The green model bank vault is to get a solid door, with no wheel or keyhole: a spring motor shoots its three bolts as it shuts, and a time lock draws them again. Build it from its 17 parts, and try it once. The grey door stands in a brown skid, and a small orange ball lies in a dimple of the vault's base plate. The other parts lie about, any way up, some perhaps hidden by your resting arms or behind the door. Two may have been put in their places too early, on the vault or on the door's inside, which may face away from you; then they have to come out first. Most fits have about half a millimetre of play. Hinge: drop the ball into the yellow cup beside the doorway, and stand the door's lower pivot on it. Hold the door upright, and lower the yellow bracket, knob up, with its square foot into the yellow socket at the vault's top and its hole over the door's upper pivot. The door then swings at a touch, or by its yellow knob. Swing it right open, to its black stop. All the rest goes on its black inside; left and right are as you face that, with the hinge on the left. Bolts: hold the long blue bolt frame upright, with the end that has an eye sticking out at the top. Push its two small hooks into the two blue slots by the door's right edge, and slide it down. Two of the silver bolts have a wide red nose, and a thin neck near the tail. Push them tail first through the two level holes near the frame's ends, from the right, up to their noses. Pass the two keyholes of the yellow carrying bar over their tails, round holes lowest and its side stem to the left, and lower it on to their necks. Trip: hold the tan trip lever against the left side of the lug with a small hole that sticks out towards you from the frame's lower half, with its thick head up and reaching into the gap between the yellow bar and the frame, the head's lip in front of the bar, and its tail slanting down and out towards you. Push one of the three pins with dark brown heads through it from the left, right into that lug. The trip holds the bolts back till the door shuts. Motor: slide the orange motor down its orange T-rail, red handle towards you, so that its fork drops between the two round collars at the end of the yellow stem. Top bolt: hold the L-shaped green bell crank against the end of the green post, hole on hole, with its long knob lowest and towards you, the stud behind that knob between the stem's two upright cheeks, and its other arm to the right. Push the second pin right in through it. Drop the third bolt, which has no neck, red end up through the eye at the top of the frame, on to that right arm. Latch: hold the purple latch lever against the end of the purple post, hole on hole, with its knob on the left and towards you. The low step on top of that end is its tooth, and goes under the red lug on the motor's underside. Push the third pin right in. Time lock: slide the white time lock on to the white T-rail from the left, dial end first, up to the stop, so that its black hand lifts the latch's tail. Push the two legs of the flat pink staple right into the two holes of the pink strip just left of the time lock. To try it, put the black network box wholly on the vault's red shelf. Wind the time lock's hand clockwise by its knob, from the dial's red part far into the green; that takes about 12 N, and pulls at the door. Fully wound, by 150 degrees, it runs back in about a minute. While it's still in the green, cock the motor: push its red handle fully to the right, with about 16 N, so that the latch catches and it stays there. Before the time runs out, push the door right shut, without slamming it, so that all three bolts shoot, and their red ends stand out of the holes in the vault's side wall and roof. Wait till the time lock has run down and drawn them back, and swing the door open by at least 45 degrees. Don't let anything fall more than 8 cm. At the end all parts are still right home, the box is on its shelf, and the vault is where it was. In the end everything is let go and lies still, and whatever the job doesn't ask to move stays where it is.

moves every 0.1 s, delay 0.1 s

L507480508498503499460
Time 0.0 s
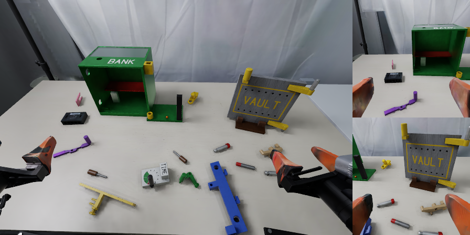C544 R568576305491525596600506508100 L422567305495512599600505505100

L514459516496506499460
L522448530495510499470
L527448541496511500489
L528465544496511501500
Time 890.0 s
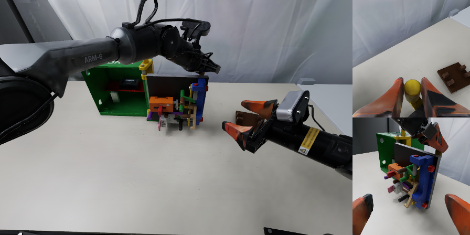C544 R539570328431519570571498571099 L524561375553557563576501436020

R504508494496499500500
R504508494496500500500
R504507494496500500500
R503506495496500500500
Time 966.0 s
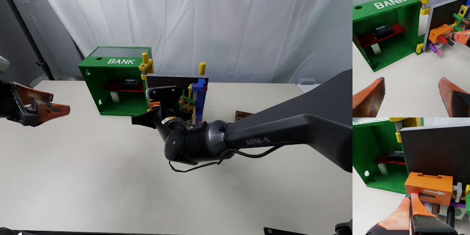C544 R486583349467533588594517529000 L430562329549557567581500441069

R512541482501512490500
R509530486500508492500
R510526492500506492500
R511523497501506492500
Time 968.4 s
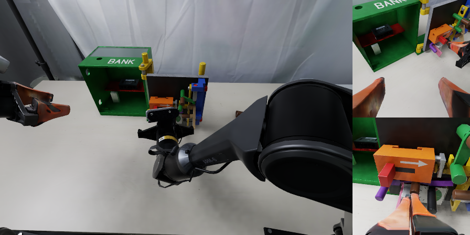C544 R492597351489532594599502511000 L430562329549557567581500441069

R500506497
R501506497
R500506497
R501509497497497498500
R503512498496496497500
R503512499496497497500
R503511500496497498500
R502510500496498498500
R502509501497498498500
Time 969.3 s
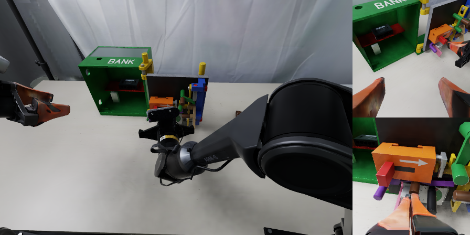C544 R492598352488533594599501512000 L430562329549557567581500441070

R502508501497498498500
R501507501497498499500
R500507500497498499500
R500507500498499499500
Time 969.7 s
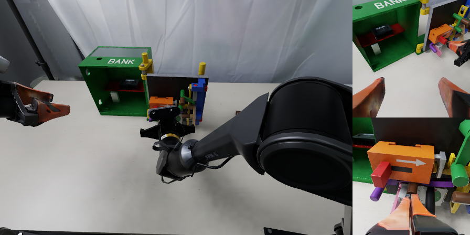C544 R493599353488534593599500513000 L430562329549557567581500441070

R502503502499500499500
R504500504500501499500
R507497506501502499500
R509495508502503500500
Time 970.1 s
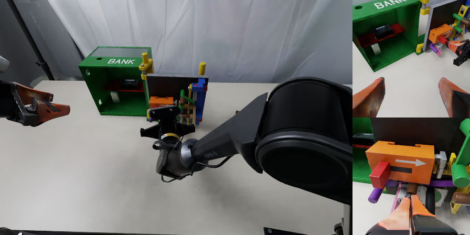C544 R493599353488534593599500512000 L430562329549557567581500441070

R509496507502503500500
R509496507502503500500
R509496507502503500500
R509496507502502500500
R509496507502502500500
R508496506502502500500
R508496506502502499500
R509496507502502499500
R508496507502502499500
R509496507502503500500
R509496506502502500500
R508496506
R508496507502502499500
R508496506
R508496506
R503501500499500500500
R498506494497497499500
R499506490497498499500
R499506487497498499500
R497507482498498499500
R496508477498498499500
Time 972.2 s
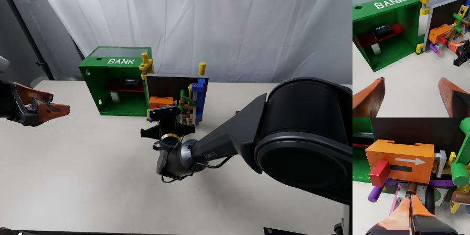C544 R493600353489534593599499512000 L430562329549557567581500441070

R491513476
R488518477497498500500
R491517483497499500500
R490519489
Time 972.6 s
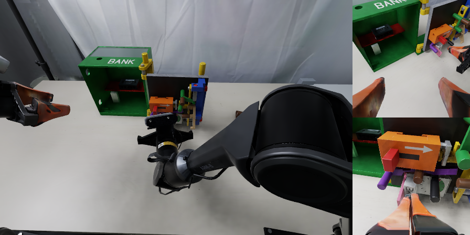C544 R490603347488534593599499513000 L430562329549557567581500441070

R489517493
R489517494
R491514493
R492512495
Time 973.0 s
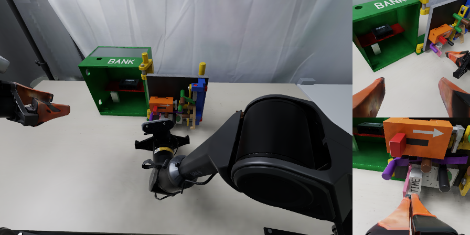C544 R489606347489534593599499512000 L430562329549557567581500441070

R493511497
R494511498
R494511498
R495510499
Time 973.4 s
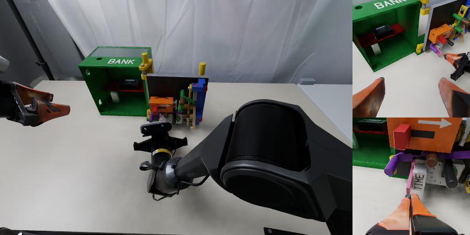C544 R487609347489534593599499512000 L430562329549556567581500441070

R496509500
R497508499
R497506498
R497505496
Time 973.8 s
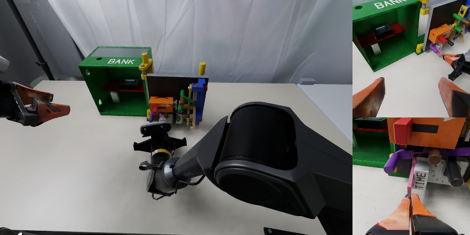C544 R487610348489534593599499512000 L430562329549556567581500441070

R497504496
R497505496
R497505496
R497505496
R497505496
R497505496
R498504496
R498504496
R499503496
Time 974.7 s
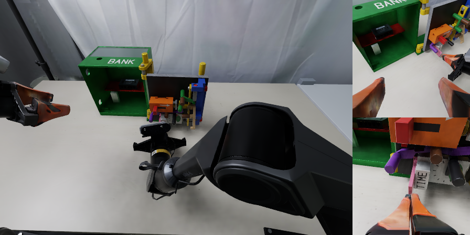C544 R486610348488534593599500513000 L430562329549556567581500441070

R499503497
R499503497
R499503497
R499503497
R499503497
R499502497
R500502497
R500501498
